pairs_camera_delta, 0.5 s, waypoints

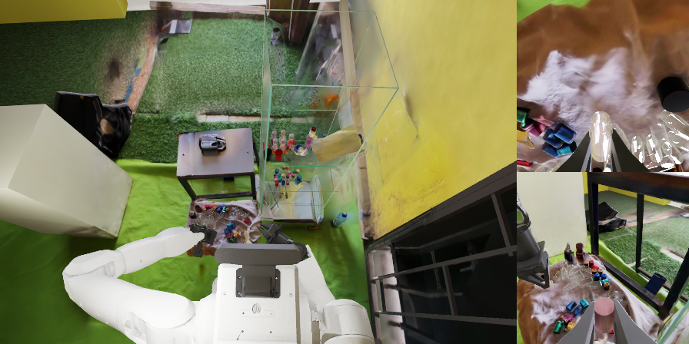R 6 242 1307, -79 -43 44, 59 -74 32, 14. L -237 321 1467, 16 26 95, -92 -30 24, 14. Camera 1524, -1 -41 -91

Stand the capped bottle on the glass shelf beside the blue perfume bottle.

R: position x=+0 y=+0 z=+0 grip=-14 | L: position x=+21 y=-21 z=-38 rotation rx=-16.2 ry=+6.9 rz=-28.8 grip=-14
